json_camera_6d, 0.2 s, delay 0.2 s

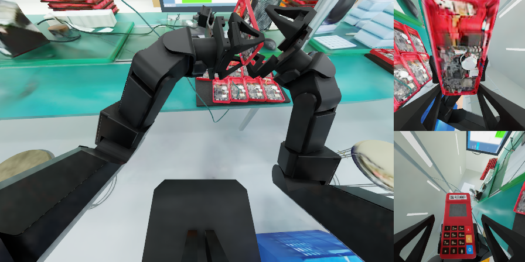R 139 -231 263, -80 -60 -5, -15 12 98, 91. L 121 -185 255, 97 -18 14, 13 -10 -99, 63. Base. Camera 305, 0 -50 -87
{"right": {"position": [0.139, -0.231, 0.263], "rotation": [0.582, -0.793, 0.182, -0.149, 0.117, 0.982], "gripper": 0.091}, "left": {"position": [0.121, -0.185, 0.255], "rotation": [-0.189, -0.979, 0.078, 0.127, -0.103, -0.987], "gripper": 0.063}, "base": [0.000, 0.000, 0.000]}

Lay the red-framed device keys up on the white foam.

{"right": {"position": [0.113, -0.248, 0.263], "rotation": [0.574, -0.798, 0.184, -0.150, 0.119, 0.981], "gripper": 0.092}, "left": {"position": [0.121, -0.185, 0.255], "rotation": [-0.189, -0.979, 0.078, 0.127, -0.103, -0.987], "gripper": 0.040}, "base": [0.000, 0.000, 0.002]}
